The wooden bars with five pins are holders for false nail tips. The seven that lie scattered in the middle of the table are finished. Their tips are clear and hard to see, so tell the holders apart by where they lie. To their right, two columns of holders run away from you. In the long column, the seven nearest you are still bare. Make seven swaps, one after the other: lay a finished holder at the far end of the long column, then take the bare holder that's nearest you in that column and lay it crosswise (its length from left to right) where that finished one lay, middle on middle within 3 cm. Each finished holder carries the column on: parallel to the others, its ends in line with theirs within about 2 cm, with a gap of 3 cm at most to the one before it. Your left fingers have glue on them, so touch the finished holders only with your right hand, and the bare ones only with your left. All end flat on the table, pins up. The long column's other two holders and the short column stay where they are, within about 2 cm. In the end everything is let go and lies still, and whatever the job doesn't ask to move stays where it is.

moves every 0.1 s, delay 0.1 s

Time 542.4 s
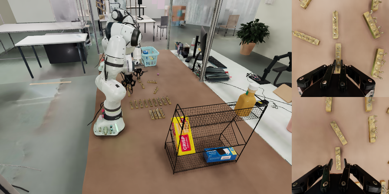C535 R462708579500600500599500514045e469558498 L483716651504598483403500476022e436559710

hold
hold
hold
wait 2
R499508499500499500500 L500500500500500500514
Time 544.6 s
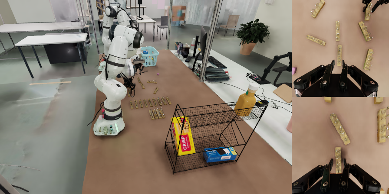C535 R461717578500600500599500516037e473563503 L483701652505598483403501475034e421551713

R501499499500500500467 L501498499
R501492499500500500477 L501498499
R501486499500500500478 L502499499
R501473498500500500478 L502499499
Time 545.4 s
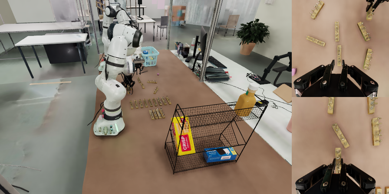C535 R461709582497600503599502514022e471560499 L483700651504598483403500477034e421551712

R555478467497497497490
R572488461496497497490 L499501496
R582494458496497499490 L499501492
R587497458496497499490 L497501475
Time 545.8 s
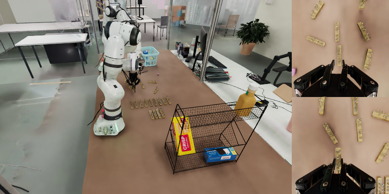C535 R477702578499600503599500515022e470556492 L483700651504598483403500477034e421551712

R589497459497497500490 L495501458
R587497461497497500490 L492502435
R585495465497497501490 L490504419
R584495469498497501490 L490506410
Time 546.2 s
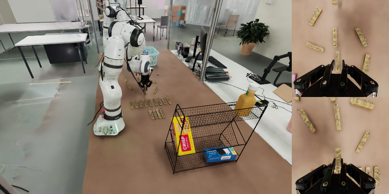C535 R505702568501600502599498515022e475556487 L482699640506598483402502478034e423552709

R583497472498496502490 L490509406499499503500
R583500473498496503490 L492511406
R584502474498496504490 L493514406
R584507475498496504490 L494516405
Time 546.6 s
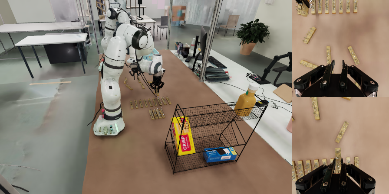C535 R529701560503600502599497516022e481557484 L479697616505598483402502480034e429556702

R583512477498496504490 L495517405
R572517481498496504490 L496518404501499501500
R561520484498496504490 L497519404
R540518491499496504490 L498521404
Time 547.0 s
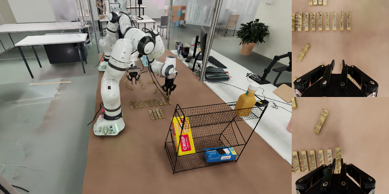C535 R558703552503600501599497516022e494564481 L475696585503598482402500481034e437566688

R524514495499496503490 L498523403
R510508498499497503490 L499528404
R503502499498497503490 L500533404
R500499498498497502490 L502538415
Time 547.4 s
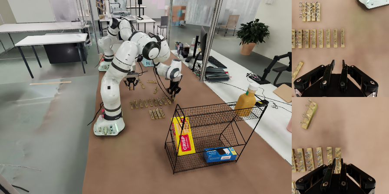C535 R566708551502600501599498516022e501569482 L471696558502598482402499482034e439579673

R499497497498497502490 L504541426501498498500
R498497497498497502490 L508540448501498498500
R498497497498497502490 L510537465501497497500
R498497498499497502490 L512530480501497497500
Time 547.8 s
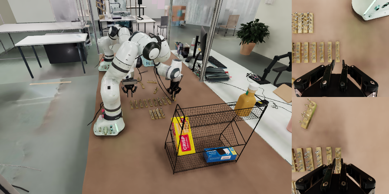C535 R567708550501600501599499517022e501570482 L469700540501598482402497482034e439594660

R498498499 L512523489501498497500
R498499500 L510519494501498497500
L508517497501499496500
L505517498501499496500
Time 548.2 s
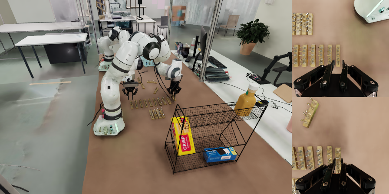C535 R566708550500600499598500520022e501570482 L471703535500598482402497480034e439600657

L504518499502499496500
L503516498501499497500
L502512497
L502506497
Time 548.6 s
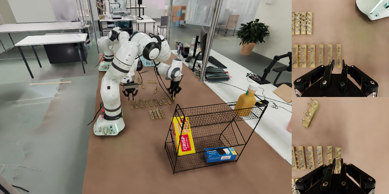C535 R566708550500600500598500520022e501570481 L471707536503599483402500481034e438602656

L502500498
L502497499
L501497500
hold
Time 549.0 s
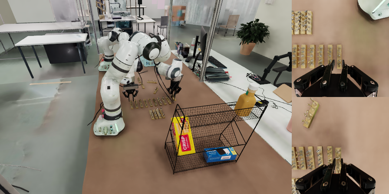C535 R566708550499600500598500519022e501570481 L472708535504599483402500480034e438604655

hold
hold
hold
L499499502
L499500502
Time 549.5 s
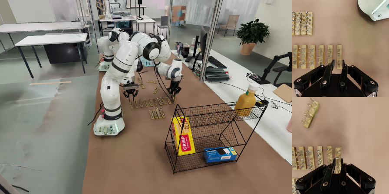C535 R566708550499600500598501519022e501570481 L472708534504598483402500480034e438604655

L499500503
L499500503
L499499502
L500498502
L500498502
L500498502
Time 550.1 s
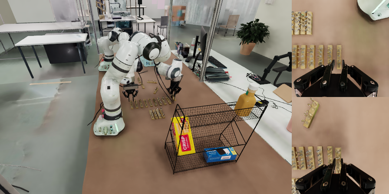C535 R566708550499600500598501519022e501570481 L472708535504598483402500480034e438603655

hold
hold
hold
hold
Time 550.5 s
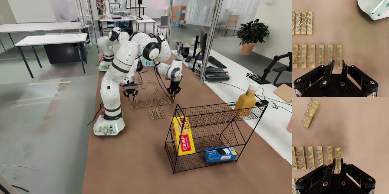C535 R566708550499600500598501519022e501570481 L472707535504598483402500480034e438603655

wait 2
R502499500
R504499501
R504507501
R504514502
R504521502
R505525503
R507523505 L500508499
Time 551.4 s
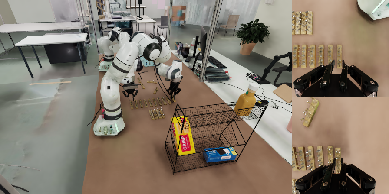C535 R565711549498600500598502519022e502571481 L472707535504598483402500480034e438603655

R508518506 L499516499
R509511507 L499523499
R510506507500500497490 L500528498
R511503507500500497490 L500525497
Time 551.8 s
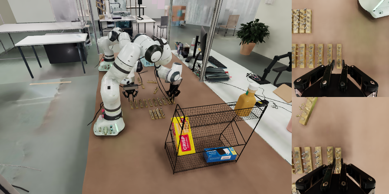C535 R564715549497600500598503519022e504573482 L471710536504599483402500480034e438603655

R511502506500501497490 L501521495
R509503505 L501513494
R505503503 L502508494
R502503502 L502505493
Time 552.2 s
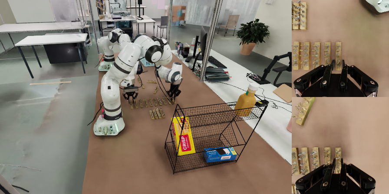C535 R566716550499600500598501520022e505574483 L471715537503599483402499480034e439606655

L502504493
R500499500500500500514 L502504493
R500498499500500500513 L502504493
R500492499499500500513 L502505494
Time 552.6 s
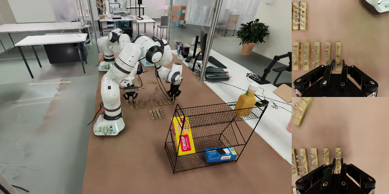C535 R567716551499600500598501519025e505575483 L471715536503599483402499480034e439606655

R499486499499500500506 L502504495
R498475498 L502503497500500500466
R496464497 L502501498500500500466
R494458496 L502500500500500500469
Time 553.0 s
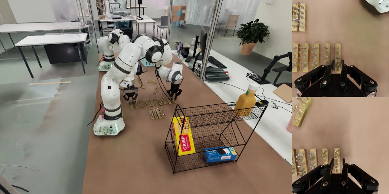C535 R569714552501600501598499519035e505574483 L471716535504598483402500480027e438608654

R491456494 L501500501501500500478
R490465492499500503500 L499494502501501500478
R489476491499499503500 L499488502501501500478
R487487489499499504511 L499477503
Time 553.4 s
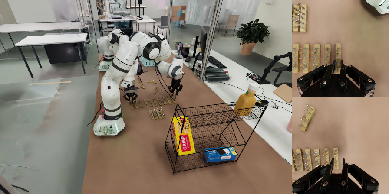C535 R570704553503600501598497518035e501570482 L472716534504598482402500480022e438608654

R486493489499498504511 L498466504
R483496491499498504509 L496459510
R481496494499498504500 L493455515
R470495504499497504500 L488463533503500502490
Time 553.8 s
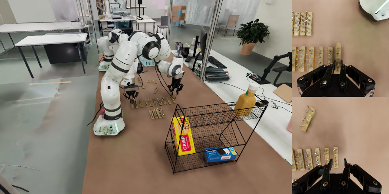C535 R570703553503600501598497517046e500569482 L473709532506598481402502480022e438605654

R461495514499497504500 L484473551503500503490
R445494529499497504500 L479484574503499504490
R433494540498498503500 L476490590502498503490
R424493547498498502500 L472493602501498503490
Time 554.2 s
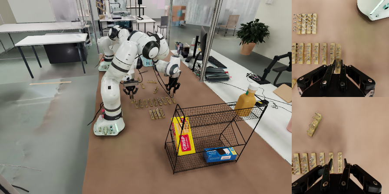C535 R562703561501600502598498520046e499569484 L472703540506598482402502479022e439594660

R422493549498498502500 L469493609502498502490
R424493546498498501500 L468494604502498502490
R429493543497498500500 L469495596502498501490
R441494534497499500500 L473501575
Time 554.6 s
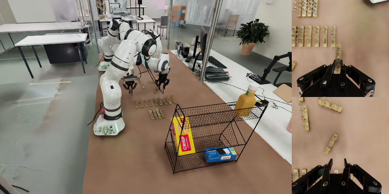C535 R540703580500600502597500523046e494569492 L468704563504598482402500478022e440579673

R451494527497499500500 L477508557
R469495514497499500500 L482515538
R483495505497500500500 L487521526
R494496497497500500500 L491523519
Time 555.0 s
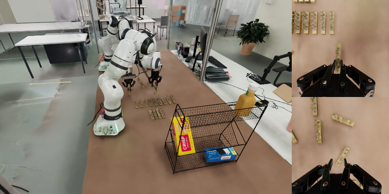C535 R524703591500600503597499524046e490569498 L464707576504598483403500477022e438573678

R499496494497500501500 L493525513
R499496493497500501500 L493522509
R499497492497500501500 L493519507
R499497492497500501500 L494511506
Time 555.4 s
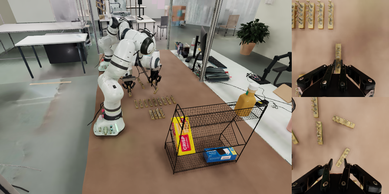C535 R524702592500600503597499524046e490569498 L463714579504599483403500477022e439575677

R499497492497500501500 L495505505
R499497493497500501500 L496501504
R499497495 L496499504
R498497497 L496499504
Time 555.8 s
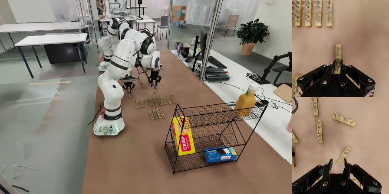C535 R524702591500600501597500524046e490569498 L463716579504599483403500477022e440576676

R498497498 L496499505
R498498499 L496500505
R499498499 L497499506
L498498505
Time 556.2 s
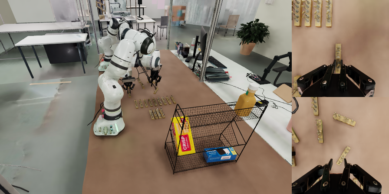C535 R524702590500600500597501523046e490568498 L462716579504598483403500477022e439576676

L499498505
L499498504
L500498503
L501498502
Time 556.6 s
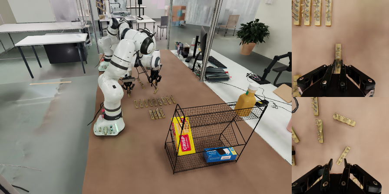C535 R524701590500600500597500524046e489568498 L461716580504598483403500477022e439575676

L501498500
hold
hold
hold
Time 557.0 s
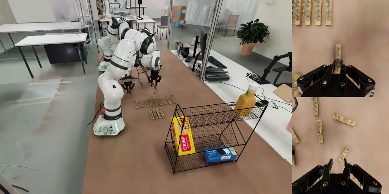C535 R524701590500600500597500524046e489568498 L462716580504598483403500477022e439575677

hold
hold
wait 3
L500500500500499500514
L500499500500500500512
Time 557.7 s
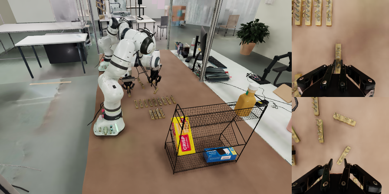C535 R523701590499600500597501523046e489568498 L462716580504598483403500477022e439575677

L500494500500500500512
L500488500500500500505
L499476500
L498467501
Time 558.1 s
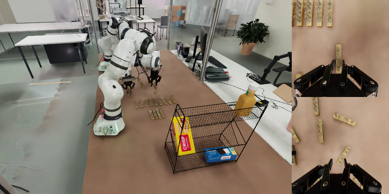C535 R523701590499600499597501523046e489568498 L462714580505598482403501477034e438574677

R499501502 L492462506
R498501503 L487461512
R489501511 L472471522502502502500
R480501519 L458480530502503502500
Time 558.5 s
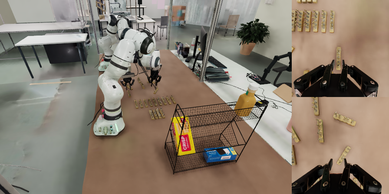C535 R523701590499600500597501524046e489568498 L461704578506598481403501475034e435569681

R464502534 L443489539503504502500
R452504546 L433493544502504501500
R444509556 L437494541
R442514562 L444493537
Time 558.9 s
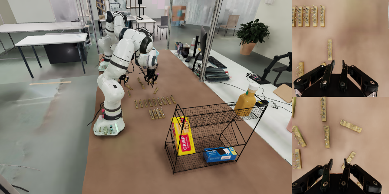C535 R513701597499600500597501526046e487569501 L445701587504599484402501479034e427562685

R452520556 L463493527
R465524549499503499500 L477493518
R483524535498503498500 L489494509
R496523525498503498500 L494496503
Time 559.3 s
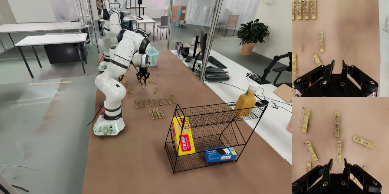C535 R495703611498600501596502527046e484573509 L434700595505599484402501480034e420556689

R504517517498503498500 L495497500
R507513512499503498500 L495498499
R507510510499503497500 L495498498
R506508509499503497500 L496497498
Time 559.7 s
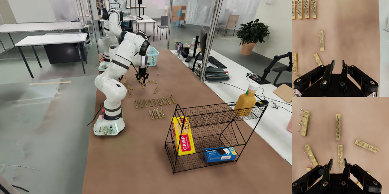C535 R493706614497600501596502526046e484576513 L433700596505599484402502480034e419556689

R505508508499503497500 L496497498
R505508508499503497500 L497498499
R503508507498502498500
R502506506
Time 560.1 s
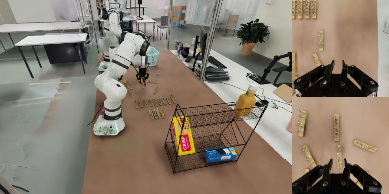C535 R494707615499600501597501525046e484577513 L432699595504598483402501478034e418556689

R501503504
R501501502
hold
R501498498
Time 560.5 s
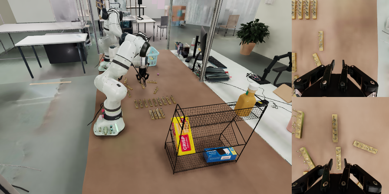C535 R494708616500600499597500524046e484579515 L432699595504598483402501479034e418555690

R500498498
R499498498
R499498498
R499498498
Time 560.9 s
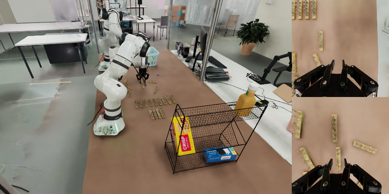C535 R495708616500600499597500524046e484579515 L432699595504598483402501479034e418555690

R499498498
R499498498
R499498498
R499498498
R499498498
R499499498
R499499498
R499499498
R499500498
R499500498
R499500498
hold
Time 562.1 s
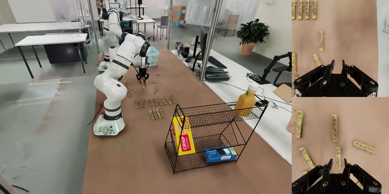C535 R495708616500600499597500524046e484579515 L432699595504598483402501479034e418555690

hold
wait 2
R499509500
R498517499501498500500
R499524499
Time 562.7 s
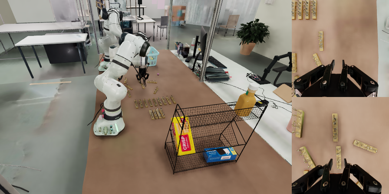C535 R494708615500600499597500524046e484579515 L432699595504598483402501479034e418555690

R501529501
R502527505
R503524507
R502518509
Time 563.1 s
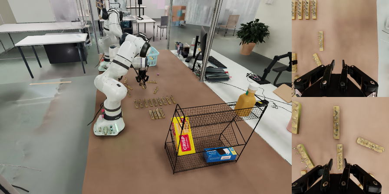C535 R494713613500600497597501525046e485580516 L432699595504598483402501479034e418555690

R502512510
R502509511
R502508511
R502508511
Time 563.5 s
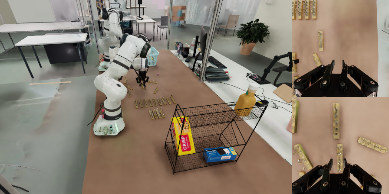C535 R494715612499600497597501525046e485581516 L432699595504598483402501479034e418555690

R502508511
R502507509
R501506507
R502503506501501500460
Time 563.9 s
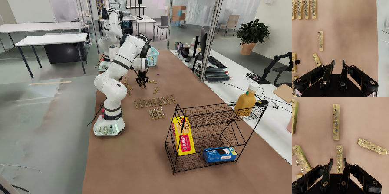C535 R494716613500600499596500526046e485582517 L432699595504598483402500479034e418555690

R502500505500501500460
R501499503500501500460
R501499501500501500467
R500494499499501500477
